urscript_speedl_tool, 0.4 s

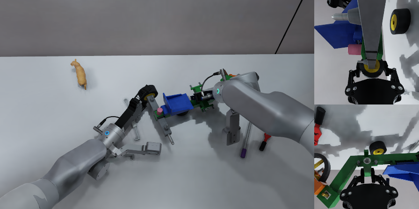R 130 951 499, -28 87 41, -92 -11 -38, 16. L -32 968 504, 58 2 82, -1 100 -1, 56. Camera 1052, 0 90 44, 100 0 0

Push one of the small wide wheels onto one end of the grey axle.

speedl(in_tool([0.000, 0.000, 0.000, 0.00, 0.00, 0.00]), a=5) # right
rq_move(255) # right
speedl(in_tool([0.000, 0.001, -0.015, 0.00, 0.00, 0.00]), a=5) # left
rq_move(1) # left
